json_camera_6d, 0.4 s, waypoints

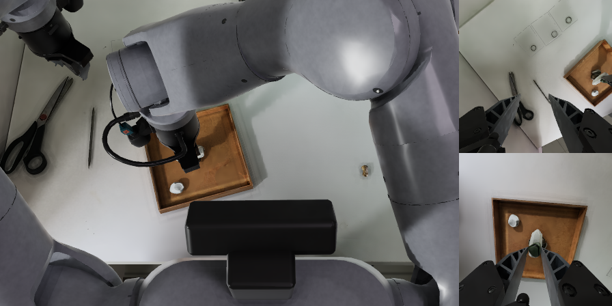R -68 -5 883, 11 38 92, -33 -86 39, 19. L -258 -131 853, 7 38 92, 83 49 -27, 48. Camera 856, -7 -38 -92
{"right": {"position": [-0.068, -0.005, 0.883], "rotation": [-0.938, 0.345, -0.029, -0.328, -0.861, 0.389], "gripper": 0.019}, "left": {"position": [-0.258, -0.131, 0.853], "rotation": [0.554, -0.785, 0.279, 0.830, 0.491, -0.266], "gripper": 0.048}}

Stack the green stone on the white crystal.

{"right": {"position": [-0.067, -0.004, 0.885], "rotation": [-0.939, 0.344, -0.029, -0.327, -0.861, 0.389], "gripper": 0.034}, "left": {"position": [-0.257, -0.131, 0.853], "rotation": [0.554, -0.784, 0.280, 0.830, 0.491, -0.265], "gripper": 0.049}}
